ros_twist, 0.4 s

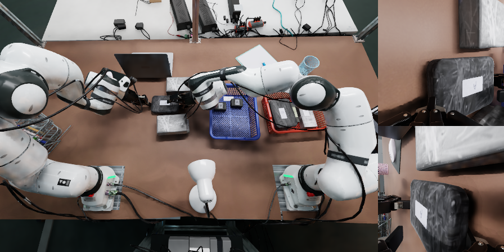R 431 156 41, 1 82 -57, -1 -57 -82, 89. L 439 298 35, -1 -65 -76, -2 -76 65, 0. Camera -11 34 933, 32 2 -95, 0 -100 -2

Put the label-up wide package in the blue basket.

right_twist: {linear: {x: -0.001, y: 0.012, z: 0.071}, angular: {x: 0.00, y: 0.00, z: 0.00}}
right_gripper: {position: 0.089}
left_twist: {linear: {x: 0.001, y: -0.002, z: 0.000}, angular: {x: 0.00, y: 0.00, z: 0.00}}
left_gripper: {position: 0.000}
